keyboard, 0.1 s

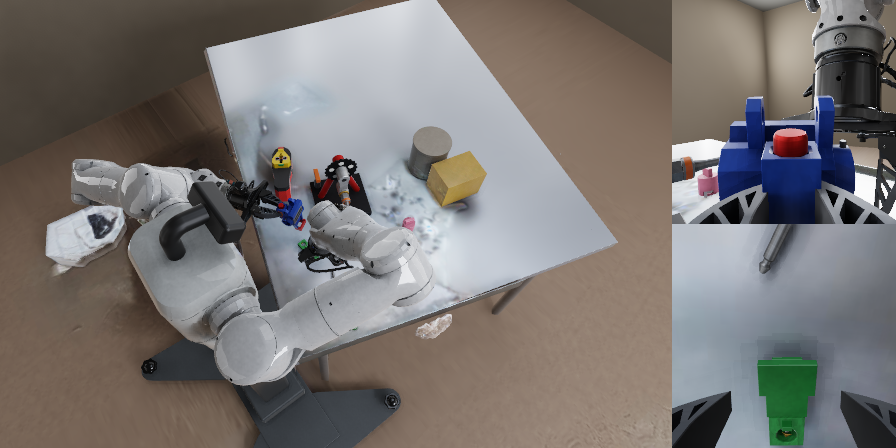R -61 1132 576, -17 96 20, -75 0 -66, 59. L -159 1065 670, 91 -12 -39, -38 4 -92, 25. Camera 1199, 0 86 51, 100 0 0

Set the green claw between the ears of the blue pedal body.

R> d1 f1 L> x25
